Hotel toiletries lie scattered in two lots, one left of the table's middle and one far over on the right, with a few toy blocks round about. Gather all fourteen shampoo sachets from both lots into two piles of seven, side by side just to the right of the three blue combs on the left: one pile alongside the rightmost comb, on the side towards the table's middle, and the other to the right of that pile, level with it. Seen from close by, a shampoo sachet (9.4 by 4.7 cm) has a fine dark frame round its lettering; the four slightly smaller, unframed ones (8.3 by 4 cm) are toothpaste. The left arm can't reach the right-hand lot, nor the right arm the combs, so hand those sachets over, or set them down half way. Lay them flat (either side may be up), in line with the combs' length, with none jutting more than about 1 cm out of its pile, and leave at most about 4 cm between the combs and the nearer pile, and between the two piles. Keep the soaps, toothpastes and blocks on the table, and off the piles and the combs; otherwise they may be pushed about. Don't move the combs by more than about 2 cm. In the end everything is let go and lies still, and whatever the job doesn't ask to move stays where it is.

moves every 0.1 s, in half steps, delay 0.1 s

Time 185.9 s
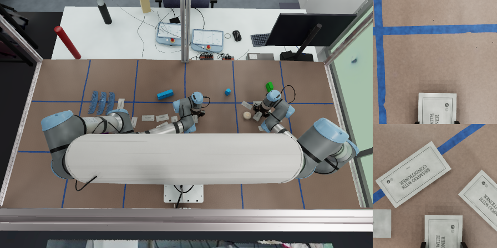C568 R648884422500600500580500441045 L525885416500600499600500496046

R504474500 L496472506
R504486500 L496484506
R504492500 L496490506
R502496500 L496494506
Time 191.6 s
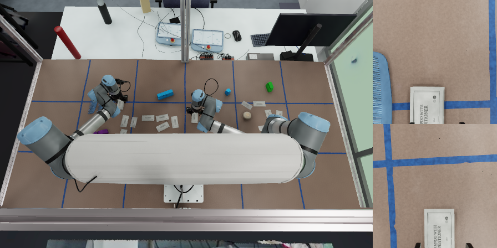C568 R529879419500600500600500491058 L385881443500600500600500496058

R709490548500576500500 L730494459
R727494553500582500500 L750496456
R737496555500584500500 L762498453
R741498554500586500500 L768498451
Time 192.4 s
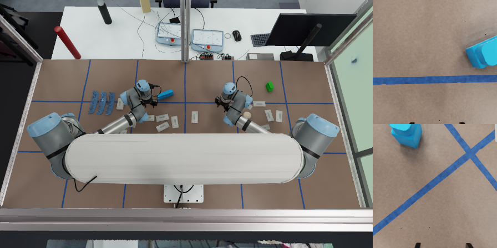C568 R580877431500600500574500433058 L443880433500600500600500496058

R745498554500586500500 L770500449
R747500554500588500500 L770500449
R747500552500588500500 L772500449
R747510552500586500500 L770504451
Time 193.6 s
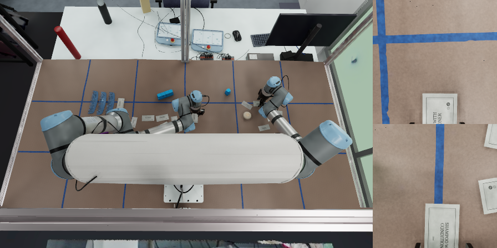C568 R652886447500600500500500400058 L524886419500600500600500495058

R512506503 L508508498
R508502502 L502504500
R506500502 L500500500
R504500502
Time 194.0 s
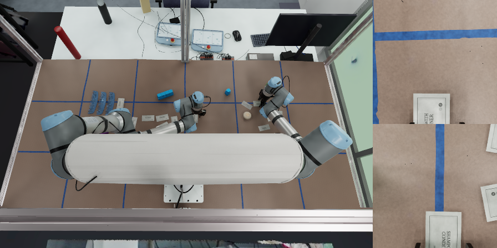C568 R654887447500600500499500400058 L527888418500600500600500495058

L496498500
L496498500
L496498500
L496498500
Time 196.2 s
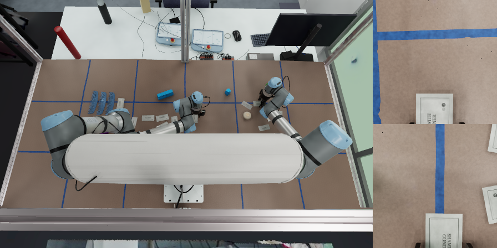C568 R654888447500600500499500400058 L525888418501600500600499495058

R502504498 L496508494
R502502500500500500480 L496506494500500502481
R502500500500500500480 L498504496500500502481
R502500500500500500474 L500500498500500502474
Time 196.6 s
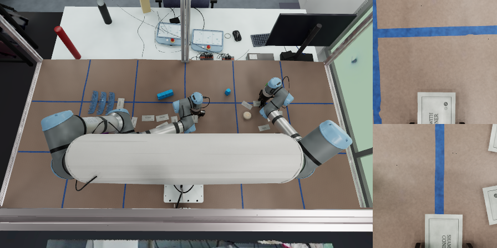C568 R654889447500600500499500400058 L525889418500600500600500495058

R500498500500500500474 L500498498500500502474
R500484500500500500482 L500484500500500500480
R500472500500500500483 L500472500500500500482
R500450500500500500479 L502450502500500500478
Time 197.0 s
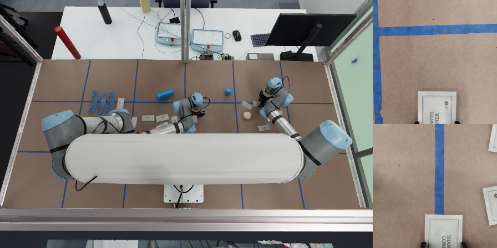C568 R654889447500600500499500400045 L525889417500600500600500495046

R502432500500500500479 L500434502500500500478
R502442500500500500479 L498442506500500500478
R502456500 L498456506
R502472500 L498472506
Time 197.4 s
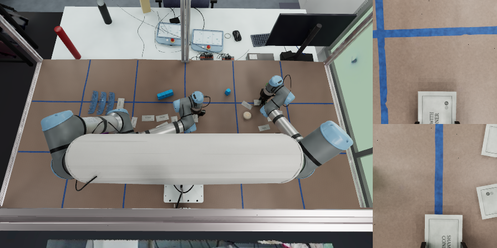C568 R654883447500600500499500400045 L525883417500600500600500495046

R502484500 L498484506
R502492500 L498490506
L498494506
L498496506
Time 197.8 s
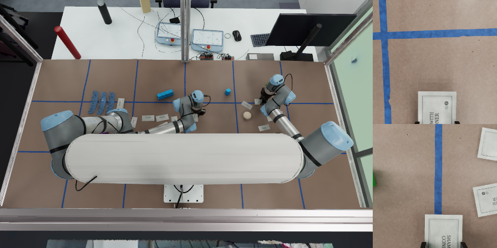C568 R654879447500600500499500400045 L525881417500600500600500495046

R500504502 L500498504
R500504502
R500504502
R500504500
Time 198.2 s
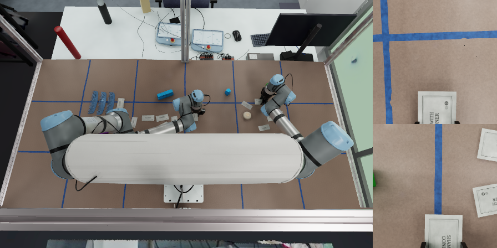C568 R654879447500600500499500400045 L525880417500600500600500495046

hold
hold
hold
hold
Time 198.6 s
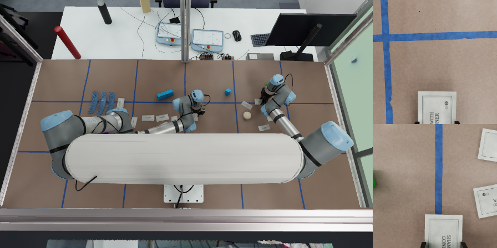C568 R654880447500600500499500400045 L525881417500600500600500495046

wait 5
R486492499500494500490 L484500501
R474484495500488500490 L470500503
R423482484500470500490 L413498514
R377482472500452500490 L353502525
R330488460500436500490 L300500540
R298492454500424500490 L264500545
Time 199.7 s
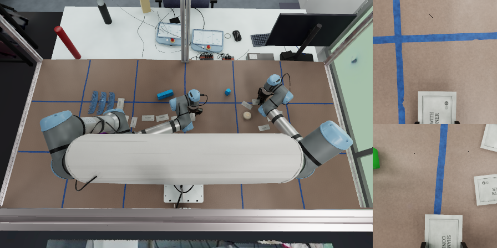C568 R647878445500600500509500400045 L517880418500600500600500495046

R277494451500418500490 L244498546
R267496447500416500490 L232498549
R263498445500416500490 L228498547
R261498445500414500490 L226498547
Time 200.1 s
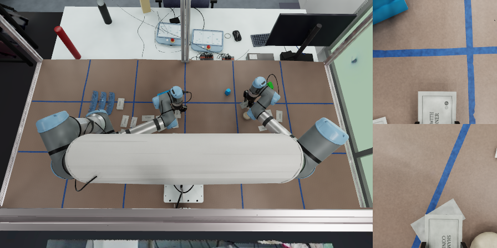C568 R621877440500600500541500409045 L488881424500600500600500495046

R259500444500414500490 L226496547
R259500444500414500490 L224496547
R259500444500414500490 L224496549
R259498444500414502490 L224496549
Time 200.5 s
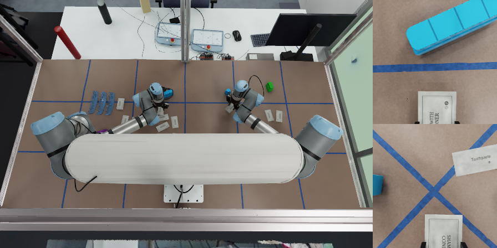C568 R592877433500600500570500429045 L456881430500600500600500495046

R259498444500414502490 L224498547
R257498446500414500490 L224498547
R259500446500414500490 L226498547
R261504445500416500490 L226498545500498500490
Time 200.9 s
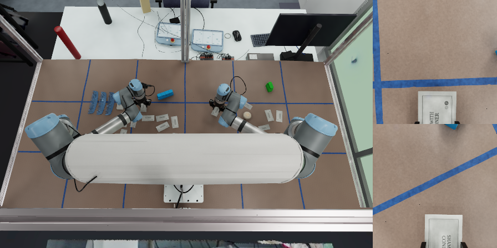C568 R563877427500600500591500458045 L424881436500600500600500495046

R281514450500428500490 L248506542
R302524453500440500490 L270510537
R350538465500460500490 L325518526
R393548475500476500490 L373524518
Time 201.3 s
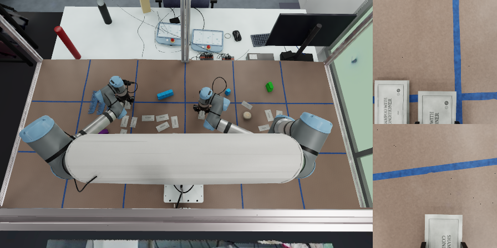C568 R537878421500600500599500488045 L394881441500600500600500496046

R435554485500488500490 L420528510
R464556492500494500490 L452530506
R482550495 L472526503
R492542498 L484522501
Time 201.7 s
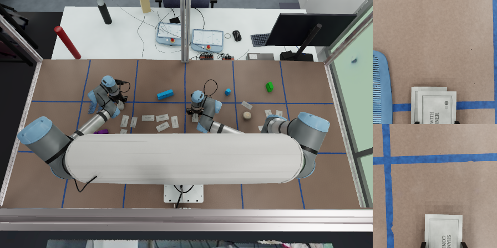C568 R527884418500600500600500496045 L383884443500600500600500496046

R496530500500500500514 L490514500500498500514
R498520500500500500513 L494510500500500500513
R498510500500500500513 L498506500500500500513
R498506500500500500513 L498504500500500500513
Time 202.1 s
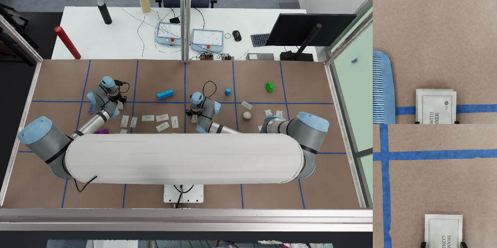C568 R526888418500600500600500496046 L381886443500600500600500496046

R498504500500500500510 L498502498500500500512
hold
hold
hold
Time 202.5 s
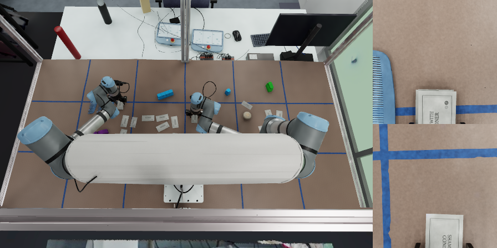C568 R526889418500600500600500496058 L381886443500600500600500496059

hold
hold
hold
hold
hold
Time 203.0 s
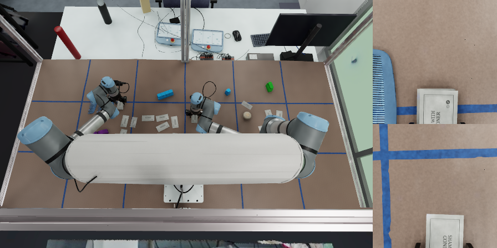C568 R526889418500600500600500496058 L381886443500600500600500496059

hold
R500466500 L502482502
R500432500 L502464502
R516420501 L516458499
R534418504500498500500 L528456497
R592442506500496500500 L585468486
R647462507500492500500 L637478477
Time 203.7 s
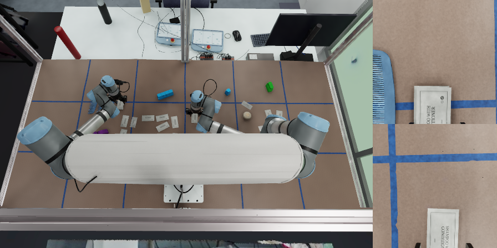C568 R527881418500600500600500497058 L383882443500600500600500496059

R699480508500490500500 L693488469
R735490509500490500500 L732494463
R755494508500488500500 L754496458
R765496507500488500500 L764498455
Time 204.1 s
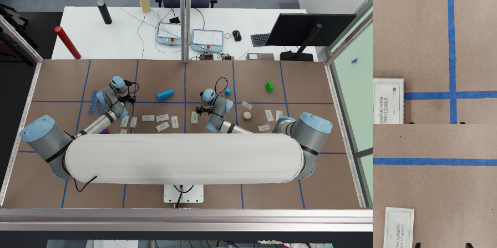C568 R548878419500600500600500500058 L403881440500600500600500496059

R769496507500488500500 L770498453
R771496507500488500500 L772498451500502498500
R773496507500488500500 L774498451
R775496507500488500500 L774498451
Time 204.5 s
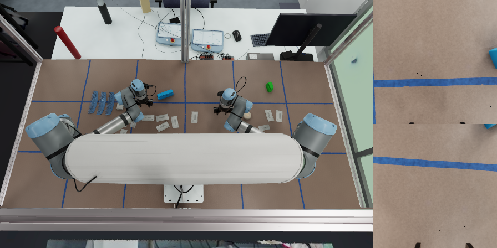C568 R579878420500600500600500505058 L435881434500600500600500496059

R775496507500488500500 L774498451
R775496507500488500500 L774498451
R773496507500488500500 L774498451
R775498505500488500500 L774498451
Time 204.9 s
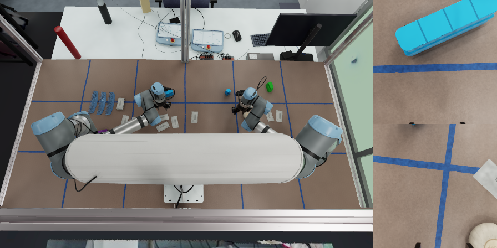C568 R612877421500600500599500511058 L467881429501600500600499495059

R775510505500488500500 L774502451500502502500
R775520505500488500500 L772506453
R750538504500490500500 L750520456
R728552503500492500500 L726534459
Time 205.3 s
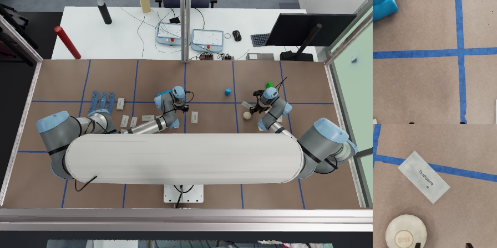C568 R644878422500600500599500516058 L500881423500600500600500495059

R672554500 L673540470
R626552500 L623542478
R578538498 L575530486
R546524498 L544520492
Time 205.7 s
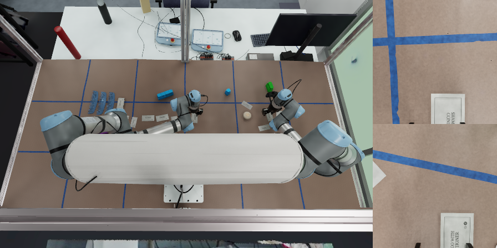C568 R666884422500600500598500519058 L522886419500600500600500494059

R526514499 L524510495
R514508499 L512504497
R510504500 L508502500
R506502500 L504500500
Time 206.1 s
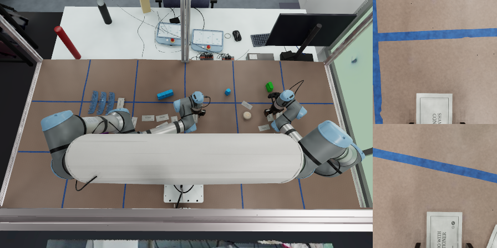C568 R670887422500600500598500519058 L525888418500600500600500494059

R504500500
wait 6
R498506502 L494506496
R496512504 L490512492
R494514504 L488516493
R494514504 L488516493
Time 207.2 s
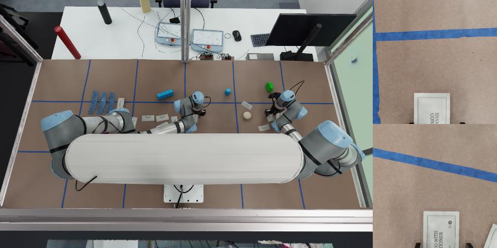C568 R671887422500600500598500519058 L526888418500600500600500494059

R494510504 L492512494
R496508502 L494508496
R496504502 L496506498
R496504500500500500480 L496504498500500500480
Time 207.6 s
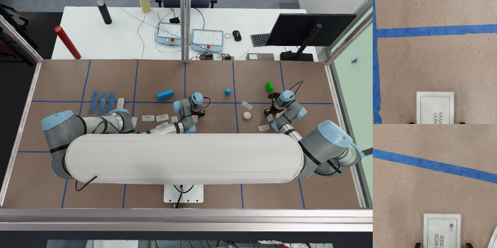C568 R670888423500600500598500518058 L525889417500600500600500494059

R498502500500500500480 L496502500500500500480
R498500500500500500474 L498502500500500500474
R500500500500500500474 L500500500500500500474
R500486500500500500482 L500486500500500500479
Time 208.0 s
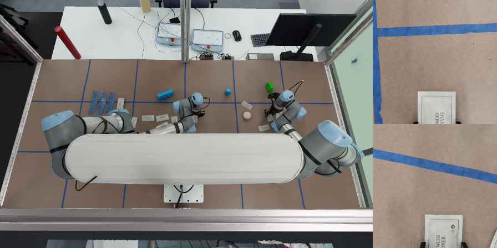C568 R670889423500600500598500519046 L525889417500600500600500494048

R500472500500500500483 L500472500500500500482
R500450500500500500479 L500450500500500500478
R502432500500500500479 L498434502500500500479
R504442500500500500479 L498442504500500500479
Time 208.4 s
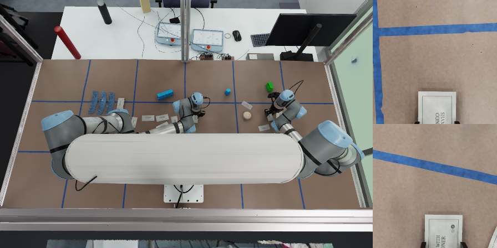C568 R669886423500600500598500519045 L525887417500600500600500494046

R504456500 L498456504
R504474500 L498474504
R502484500 L498486504
R502492500 L498492504
